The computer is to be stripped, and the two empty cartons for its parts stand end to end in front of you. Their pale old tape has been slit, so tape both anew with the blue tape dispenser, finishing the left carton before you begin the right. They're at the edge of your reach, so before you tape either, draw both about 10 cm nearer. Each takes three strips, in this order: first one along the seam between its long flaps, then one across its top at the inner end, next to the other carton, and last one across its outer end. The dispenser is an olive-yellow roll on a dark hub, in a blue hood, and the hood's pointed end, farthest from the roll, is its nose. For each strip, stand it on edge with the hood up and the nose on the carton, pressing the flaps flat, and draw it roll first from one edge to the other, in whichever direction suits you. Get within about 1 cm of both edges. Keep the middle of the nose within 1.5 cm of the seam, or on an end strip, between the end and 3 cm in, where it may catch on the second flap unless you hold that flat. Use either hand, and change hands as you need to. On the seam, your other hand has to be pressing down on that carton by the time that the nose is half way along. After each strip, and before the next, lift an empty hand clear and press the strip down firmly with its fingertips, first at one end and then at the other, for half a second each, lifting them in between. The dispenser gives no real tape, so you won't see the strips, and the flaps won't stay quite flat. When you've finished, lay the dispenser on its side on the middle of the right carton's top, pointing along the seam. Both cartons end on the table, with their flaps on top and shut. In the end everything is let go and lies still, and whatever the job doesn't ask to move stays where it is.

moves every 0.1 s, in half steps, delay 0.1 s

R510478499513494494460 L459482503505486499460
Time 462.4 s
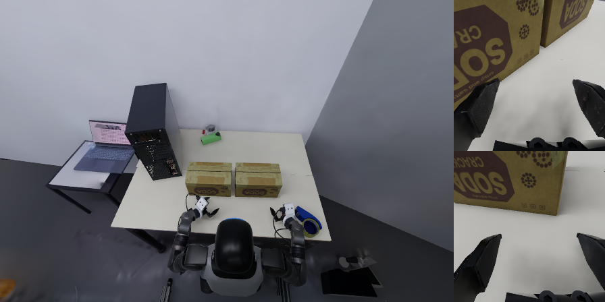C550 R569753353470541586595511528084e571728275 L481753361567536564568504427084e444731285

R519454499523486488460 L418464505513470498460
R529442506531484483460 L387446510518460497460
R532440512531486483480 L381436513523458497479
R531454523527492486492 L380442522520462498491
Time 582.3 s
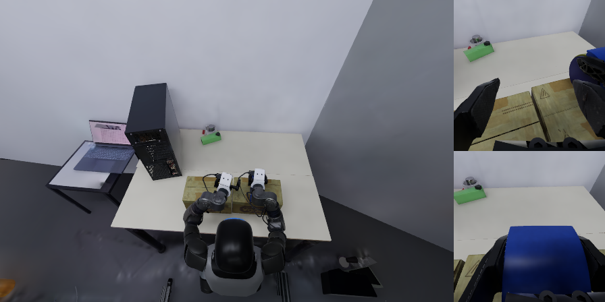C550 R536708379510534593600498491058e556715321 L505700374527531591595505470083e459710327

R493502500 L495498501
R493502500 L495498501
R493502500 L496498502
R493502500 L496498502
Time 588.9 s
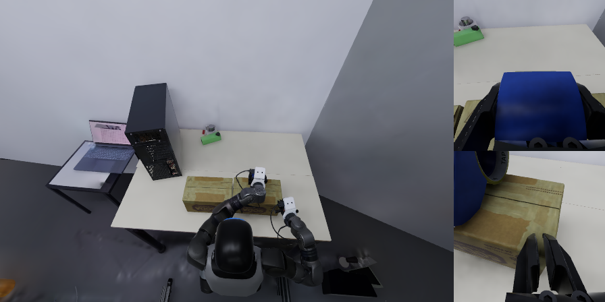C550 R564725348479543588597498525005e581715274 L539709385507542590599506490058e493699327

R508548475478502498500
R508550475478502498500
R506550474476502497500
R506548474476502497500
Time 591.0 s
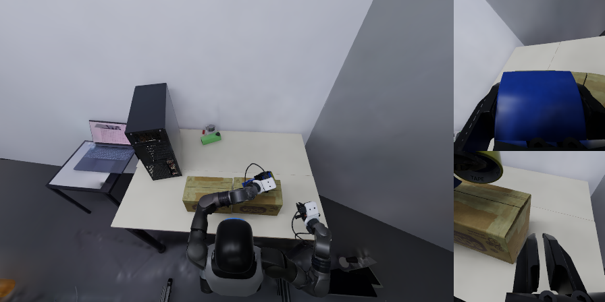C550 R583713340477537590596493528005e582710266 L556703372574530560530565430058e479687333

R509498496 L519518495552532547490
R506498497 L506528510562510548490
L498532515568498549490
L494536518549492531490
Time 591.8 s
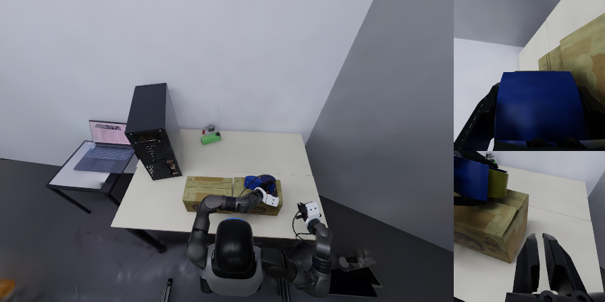C550 R584712339478537590596492527005e582710265 L557715371571532563490593464058e483687332

L497496512502496497490
L495496513
L495496513
L495496513
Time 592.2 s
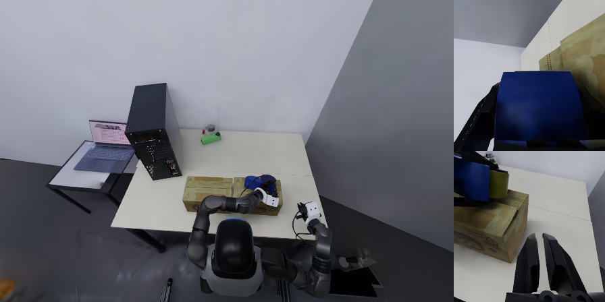C550 R584712339478537590596492527005e582710265 L558715371571531563491593465058e483688332

L495496513
L495496513
L495496509
L497496505
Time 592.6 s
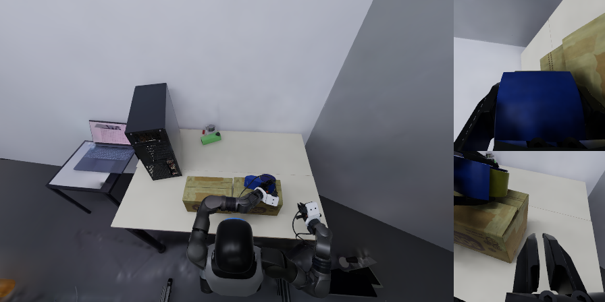C550 R584712339478537590596492527005e582710265 L557715372571531564492593464058e483688332

L498496503
hold
hold
hold
L501492503501500498514
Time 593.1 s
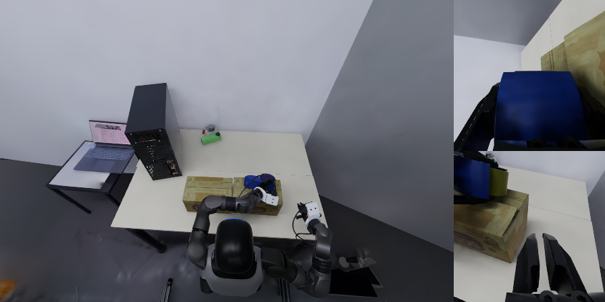C550 R584712339478537590596492527005e582710265 L557715373570531564492593464058e483687332

L501486505501500498513
L506484506501502510524
L510486503500506523515
L505502491502512540508
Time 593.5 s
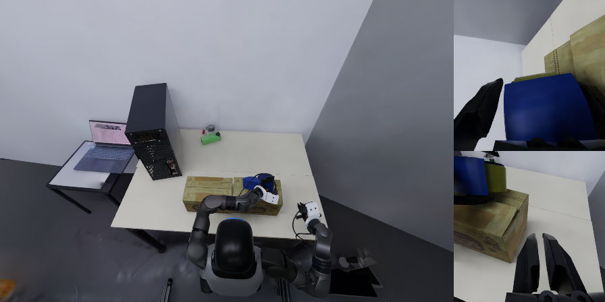C550 R584712339478537590596492527005e582710265 L557712374569536563485592464083e484684331

L498524476502518552500
L479528465500516544500
L464526458497512533500
L451518450496506519500
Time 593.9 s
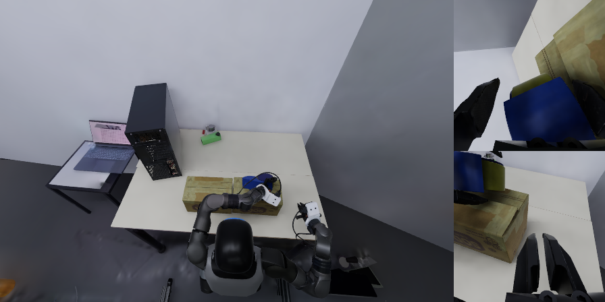C550 R584712339478537590596492527005e582710265 L555713369565549558463587467083e483678330

L444514446497502510500
L437490442498494492500
L435462441501490475500
L435428448498484457500
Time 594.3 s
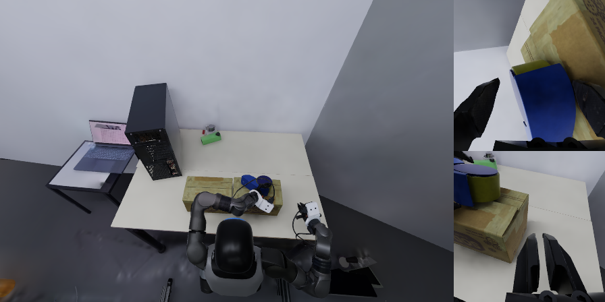C550 R584712339478537590596492527005e582710265 L542710360566545561471589465083e473677331

L438406456494482443500
L462430470496488460500e465532505
L485464482498496483500
L500490493
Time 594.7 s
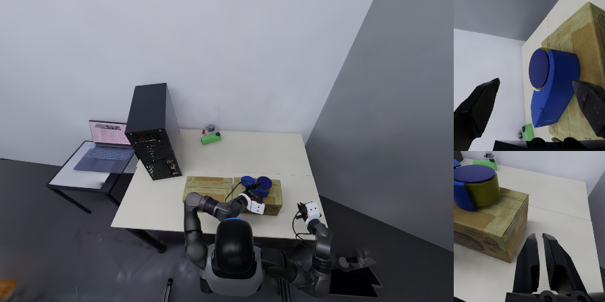C550 R584712339478537590596492527005e582710265 L536700356569533565492592462083e466679332

hold
L502502497
L502502497
L502504497
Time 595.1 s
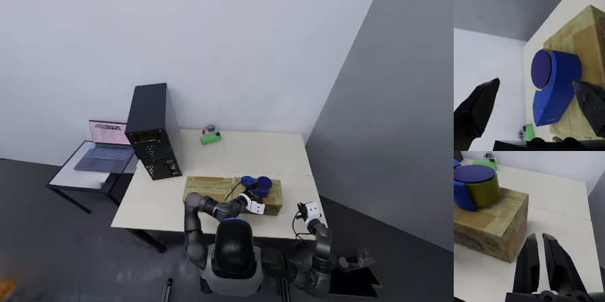C550 R584712339478537590596492527005e582710265 L536699356569532565492592462083e466680332

hold
hold
hold
hold
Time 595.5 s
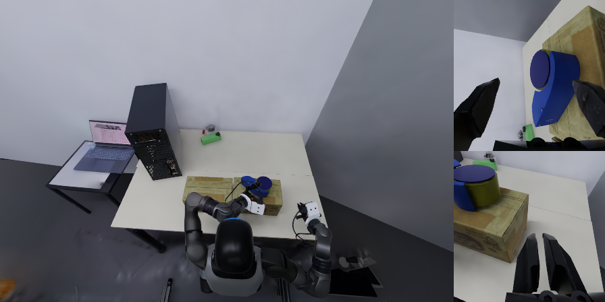C550 R584712339478537590596492527005e582710265 L536700355569533564492592462083e467680332

hold
hold
hold
hold
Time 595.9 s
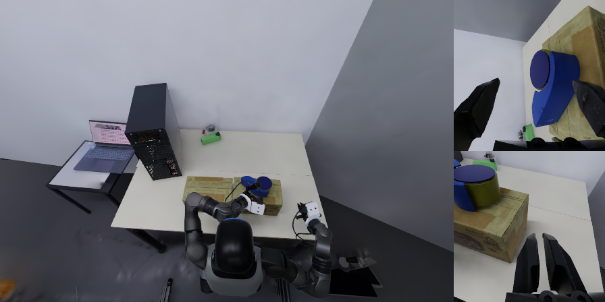C550 R584712339478537590596492527005e582710265 L537700355569533564492592462083e467680332

hold
hold
hold
hold
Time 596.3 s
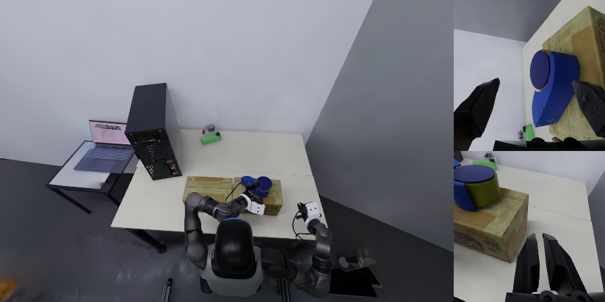C550 R584712339478537590596492527005e582710265 L537700355569533564492592462083e467680332

hold
hold
hold
hold
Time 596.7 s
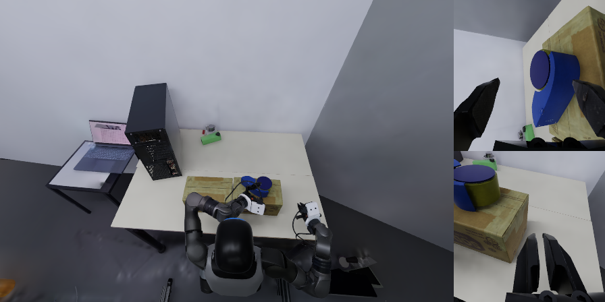C550 R584712339478537590596492527005e582710265 L537700355569533564492592462083e467680332

done
